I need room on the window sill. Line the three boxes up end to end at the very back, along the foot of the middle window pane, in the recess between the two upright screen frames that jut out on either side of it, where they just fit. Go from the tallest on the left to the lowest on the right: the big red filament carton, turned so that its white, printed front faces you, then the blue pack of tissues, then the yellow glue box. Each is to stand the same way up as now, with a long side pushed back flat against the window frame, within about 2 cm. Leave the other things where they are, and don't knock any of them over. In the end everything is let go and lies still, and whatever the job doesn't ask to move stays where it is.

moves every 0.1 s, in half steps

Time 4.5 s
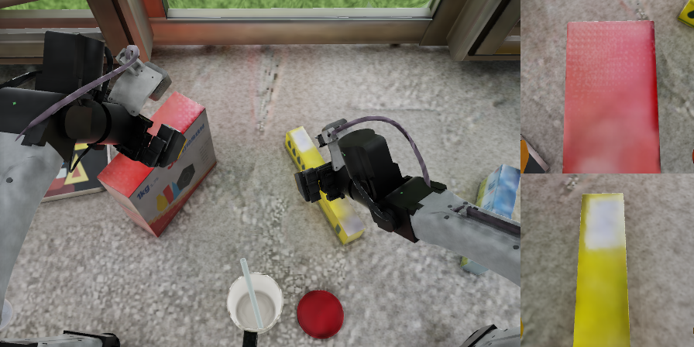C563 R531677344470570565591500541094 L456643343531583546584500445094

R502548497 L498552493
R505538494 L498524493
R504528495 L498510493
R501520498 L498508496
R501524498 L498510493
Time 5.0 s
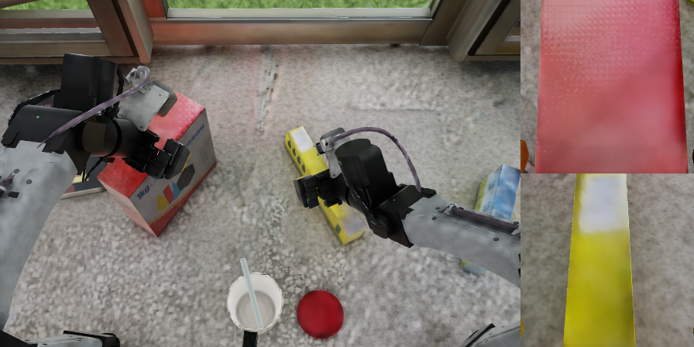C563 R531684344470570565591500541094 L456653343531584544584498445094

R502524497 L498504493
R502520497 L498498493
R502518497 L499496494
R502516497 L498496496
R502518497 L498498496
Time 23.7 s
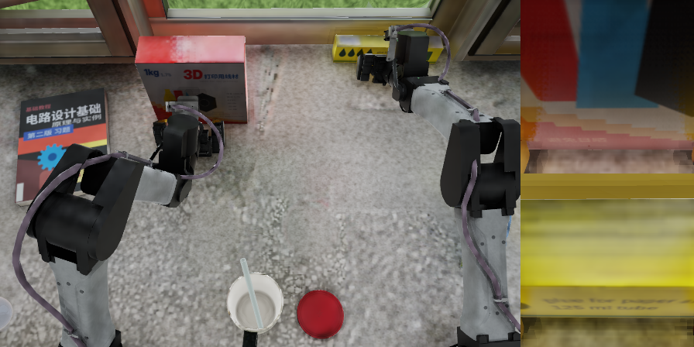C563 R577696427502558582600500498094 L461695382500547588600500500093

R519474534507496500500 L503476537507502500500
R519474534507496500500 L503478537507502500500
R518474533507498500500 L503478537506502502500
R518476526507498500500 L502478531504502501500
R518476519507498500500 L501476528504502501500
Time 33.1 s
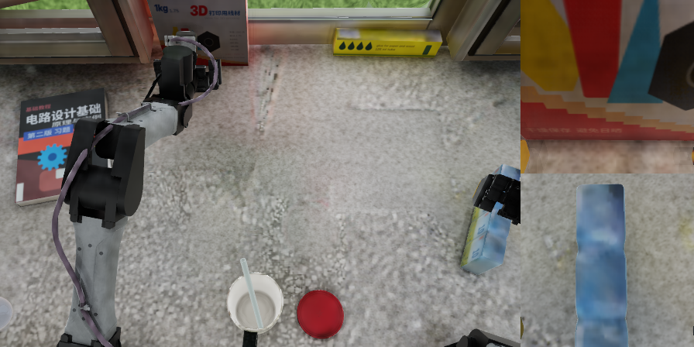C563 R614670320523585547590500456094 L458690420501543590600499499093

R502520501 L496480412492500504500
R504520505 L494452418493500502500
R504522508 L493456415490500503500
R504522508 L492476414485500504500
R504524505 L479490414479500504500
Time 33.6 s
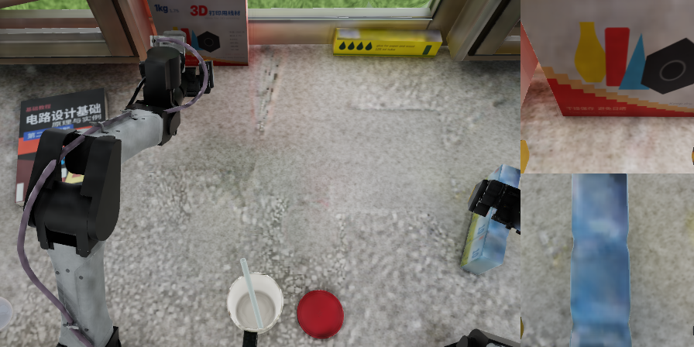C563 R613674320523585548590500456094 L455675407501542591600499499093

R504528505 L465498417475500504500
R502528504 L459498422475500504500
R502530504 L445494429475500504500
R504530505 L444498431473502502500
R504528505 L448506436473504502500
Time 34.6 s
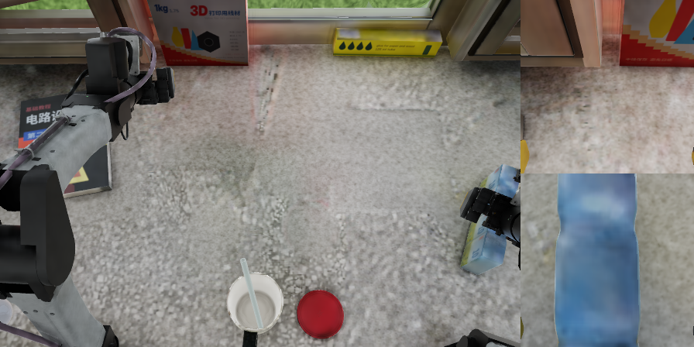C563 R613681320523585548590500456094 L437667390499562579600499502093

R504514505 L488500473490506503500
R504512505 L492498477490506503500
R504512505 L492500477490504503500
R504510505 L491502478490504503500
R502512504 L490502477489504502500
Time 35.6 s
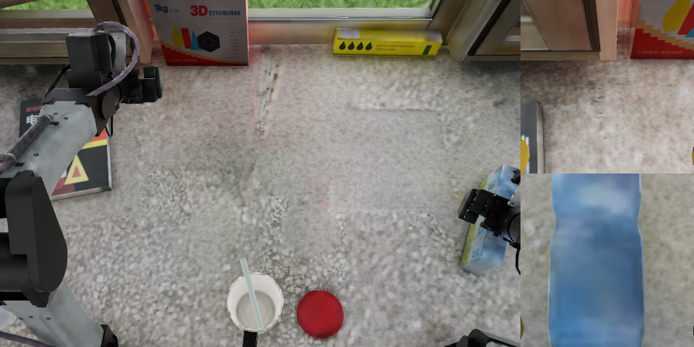C563 R613683320523585548590500456094 L433664388500565576600499501093

R502506504 L505510484493504502500
L505512484493504502500
L505510486494504501500
L504512488
L502514491
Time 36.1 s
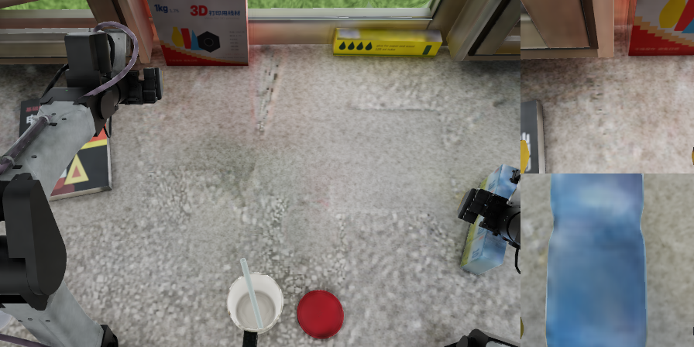C563 R613684321523585548590500457094 L433663387501565576600500499093

L502514491
L500514493
L500514493
L501512496
L500508497
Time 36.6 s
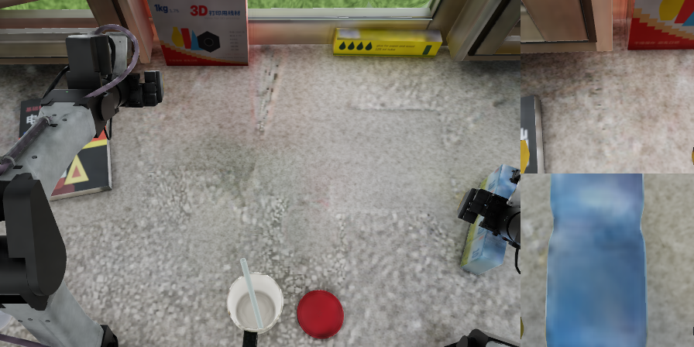C563 R613684321523585548590500457094 L433665386501567575600500499093

hold
hold
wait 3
R500498500500502500460
R500500500500502500460
R500498500500502500460
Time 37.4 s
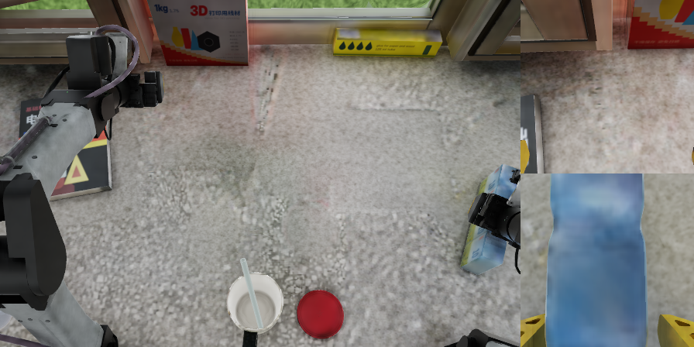C563 R613684321523585548590500457048 L433665386501567574600500499093

R500498500500502500460
R501498498500500500460
R501498498500502500468
R500498500500500500469
R500500500500500500469
hold
R500458500
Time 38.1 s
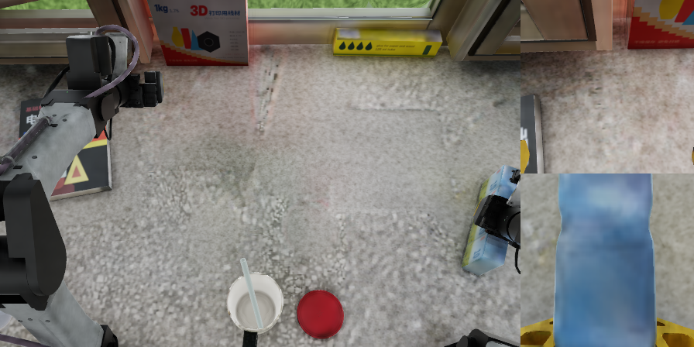C563 R613684320523585547590500457032 L433665386501567574600500499093

R500418500
R502420507
R509432524514500495490
R509452524514502495490
R507462518510502497490
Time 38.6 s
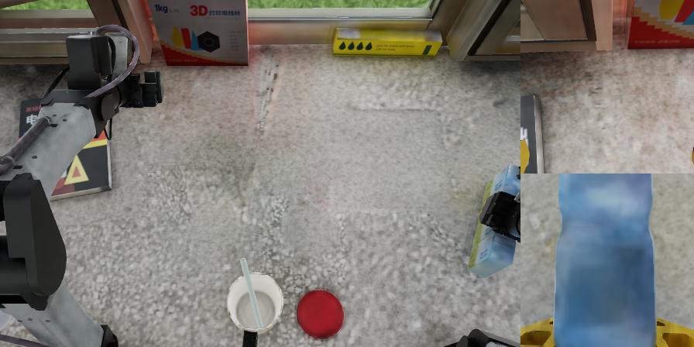C563 R613678318522587543590499456032 L433665386501567574600500499093

R507464518511500496490
R508464519511500496490
R506468515510500497490
R504478511507500498490
R502488504
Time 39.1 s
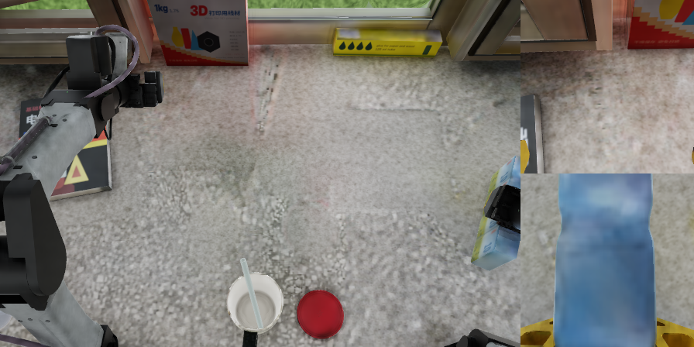C563 R614674321523585547590500456032 L433665386501567574600500499093

hold
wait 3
R482496507500490500490
R466490515500480500490
R444486525500466500490
R424482535500454500490
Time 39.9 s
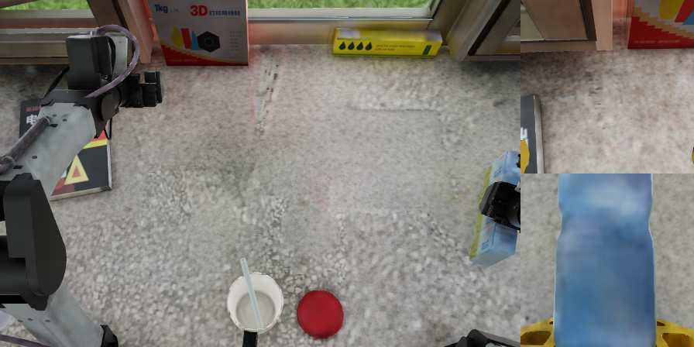C563 R609672323520585549593499464033 L433665386501567574600500499093

R414486538500448500490
R411492539499446502490
R410500537496446502490
R408504536493444502490
R408504536493444502490
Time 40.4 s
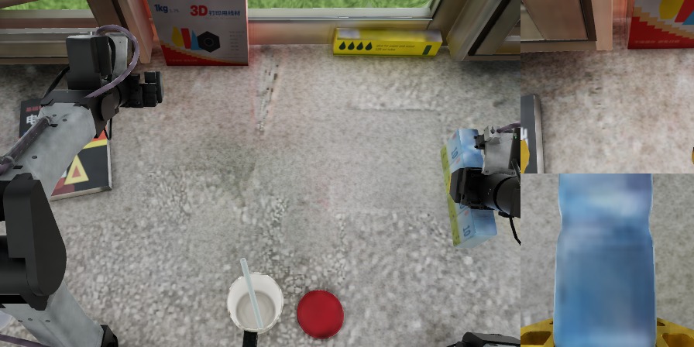C563 R593668331503584554600499496033 L433665386501567574600500499093

R408504533496444502490
R406506532496444502490
R405506534496442502490
R405506537496442502490
R405506534496442502490
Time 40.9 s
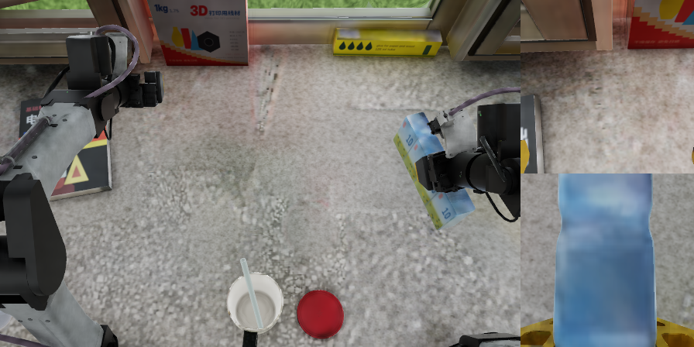C563 R577666339485584552596498529033 L433665386501567574600500499093

R403508530496442502490
R404510528496442502490
R402512527496440502490
R402512527495440504490
R401512526495440504490
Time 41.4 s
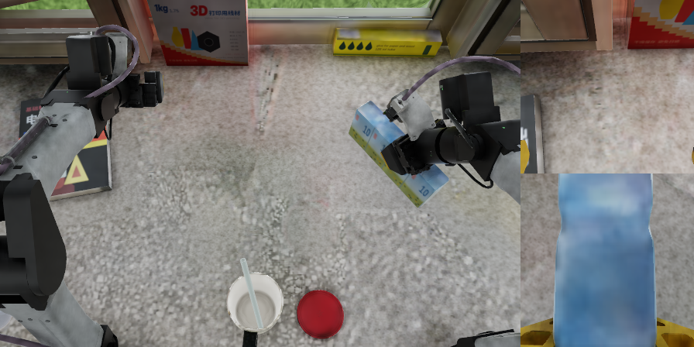C563 R561665347470585543580498560033 L433665386501567574600500499093

R401512526495440504490
R401512526496440502490
R402512524498440503490
R402512524496438505490
R400514523496438505490
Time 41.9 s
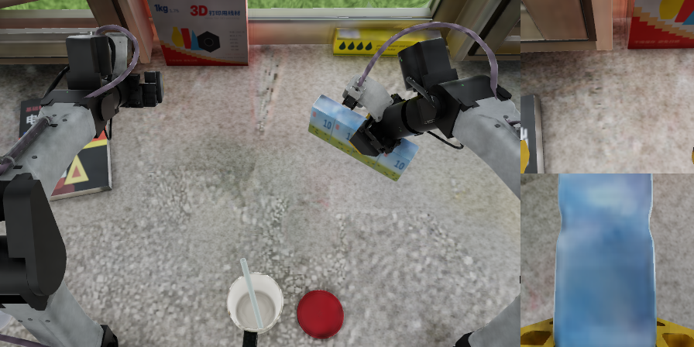C563 R544664355458586530556499583033 L433665386501567574600500499093

R400516523496438505490
R399518522496438505490
R399522522498440506490
R400526523498440506490
R410548517497444508490
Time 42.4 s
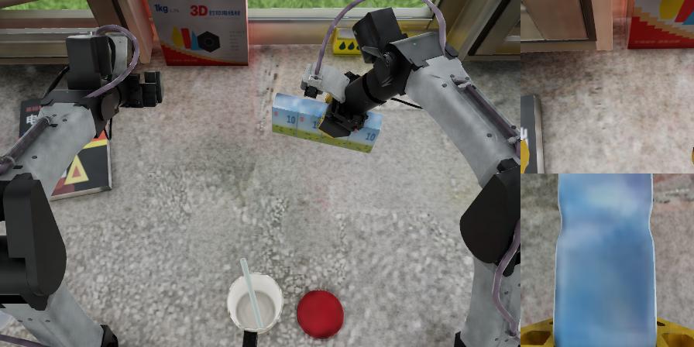C563 R528664362451586513524499597033 L433665386501567574600500499093

R420564513497450508490
R435572504494458505490
R452556494494470505490
R464552491495480506490
R475548486494486508490
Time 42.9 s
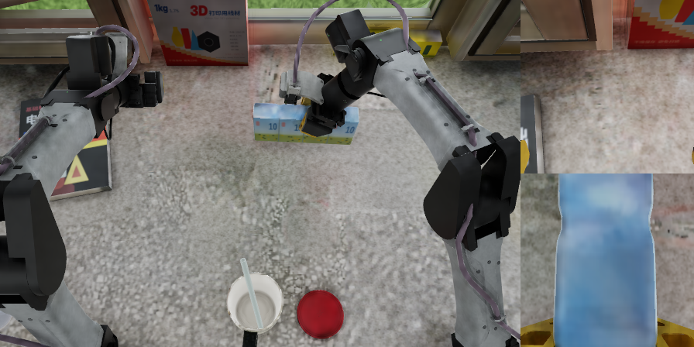C563 R520672366449586506507497600032 L433665386501567574600500499094

R478554486492488507490
R482566477485490504490
R485568474483492502490
R484566475483492502490
R486568472483492502490
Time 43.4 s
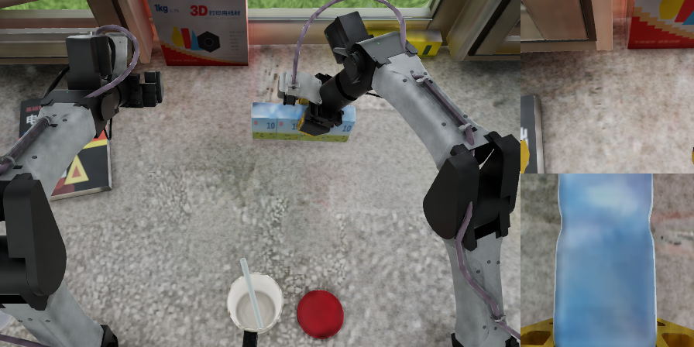C563 R519673367448585507505495600032 L433665386501567574600500499094

R485570474483492502490
R486570472483492502490
R486568472483494502490
R487564470483494502490
R487558470483494502490
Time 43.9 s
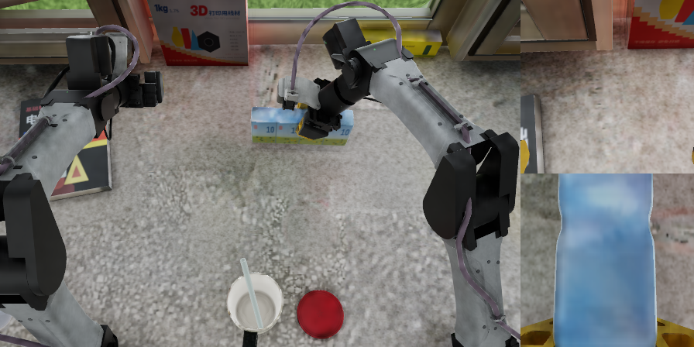C563 R519677367448585507505495600032 L433665386501567574600500499094

R486550472483494502490
R486548472486494502490
R488548473486494502490
R488548473483494502490
R488538476486494502490
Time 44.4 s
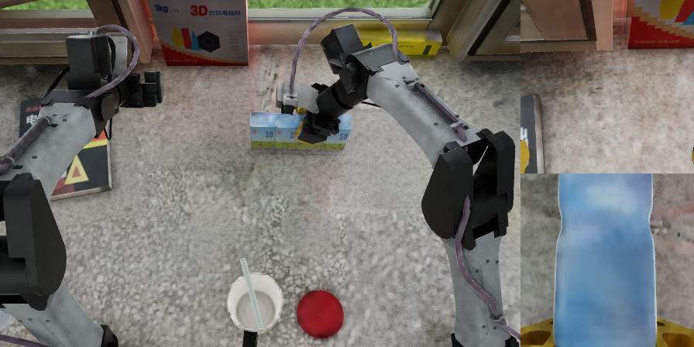C563 R518681366447585504504498600032 L433665386501567574600500499094

R490528483489496502490
R497514488494498501490
R500504493
hold
R500494503
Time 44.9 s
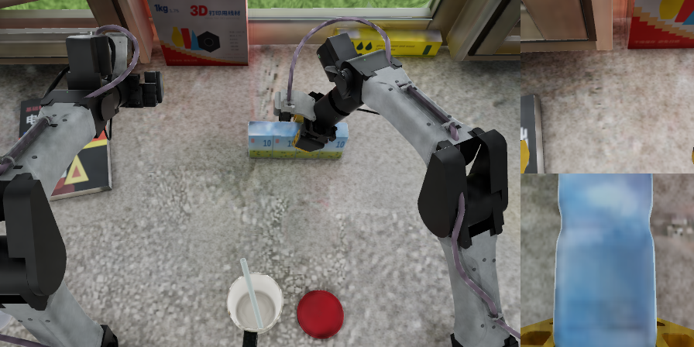C563 R518684363447585499502502600032 L433665386501567574600500499094

R500494503
R500494503
R500494503
R500494503
R500494503
R500494503
R500494503
R500494503
R500494503
R500494503
R500494503
R500494503
R500494503
R500494503500500500540
R500494503502500501540
R500494503502500501534
R500496503501500498505
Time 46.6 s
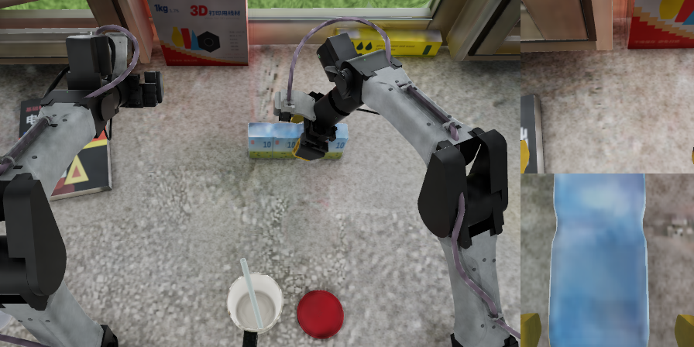C563 R518684363447585499502502600074 L433665386501567574600500499094

R500496503
R500494503
R500494503
hold
R500470500500500500519
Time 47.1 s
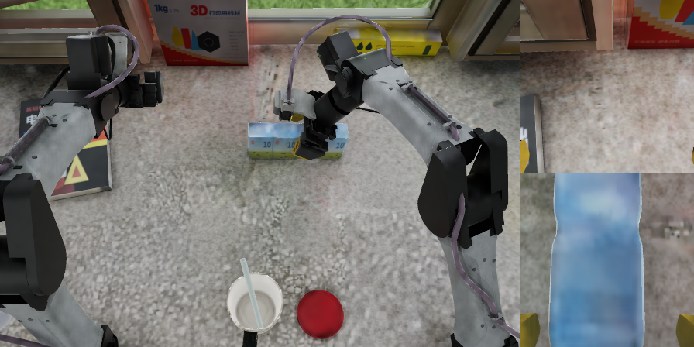C563 R518683363447585499502502600080 L433665386501567574600500499094

R500444500500500500519
R499404504503504502509
R499384502503508502500
R501406496502524507500
R502442491503540510500
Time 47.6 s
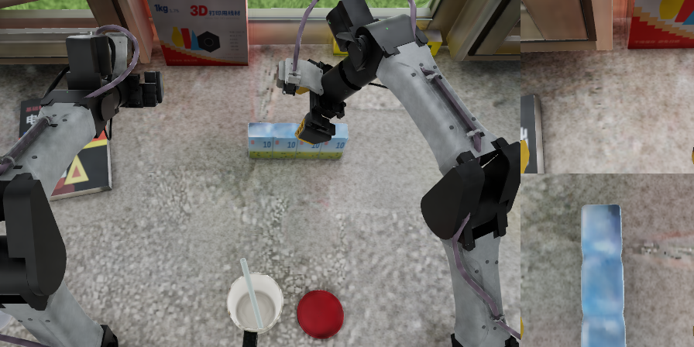C563 R517661364444582507507497600094 L433665386501567574600500499094

R508482473493550510500
R514500461487556508500
R514514461487558508500
R517524460485560506500
R519530462486560505500
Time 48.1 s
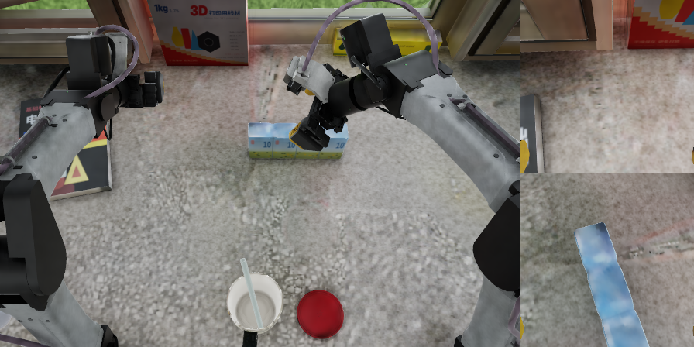C563 R518657359441576527537496593094 L433665386501567574600500499094

R519532464488562506500
R522532467491562506500
R524534468492564507500
R527538470494564505500
R529540472495566504500
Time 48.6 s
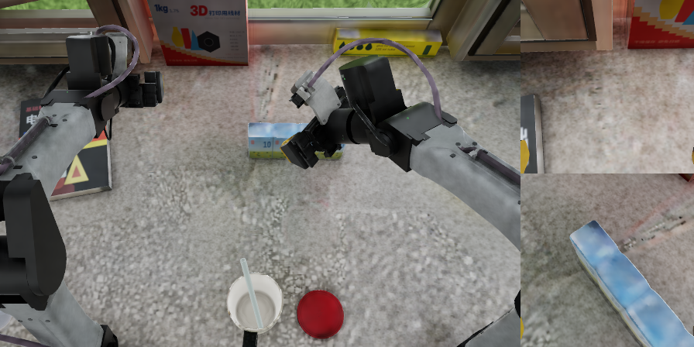C563 R518658352447570547565498576094 L433665386501567574600500499094

R532542474498566503500
R534542475500568503500
R538544479500568503500
R539546481503570502500
R542552487505570504500
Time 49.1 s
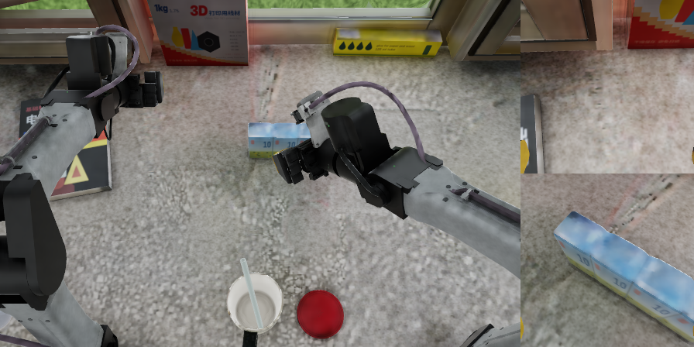C563 R519662347462566565586500551094 L433665386501567574600500499094

R544556488506570502500
R548566493507570500500
R547572497510570500500
R546594512508564499500
R546618522504558495500
